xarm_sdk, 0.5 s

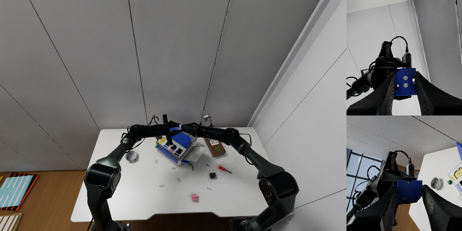R 403 -24 347, 39 90 -20, 28 -33 -90, 38. L 407 -5 342, 23 -96 -17, 96 19 23, 28. Camera -84 59 985, 67 -3 -74, -3 -100 2
right.set_servo_cartesian([403.4, -23.7, 347.4, -102.6, -22.3, -18.8])
right.set_gripper_position(323)
left.set_servo_cartesian([406.8, -5.2, 341.5, 126.7, 73.6, 48.9])
left.set_gripper_position(234)

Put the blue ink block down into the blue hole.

right.set_servo_cartesian([386.5, -52.1, 350.9, -103.1, -21.4, -18.7])
right.set_gripper_position(420)
left.set_servo_cartesian([407.1, -4.6, 338.9, 126.1, 72.2, 48.1])
left.set_gripper_position(149)
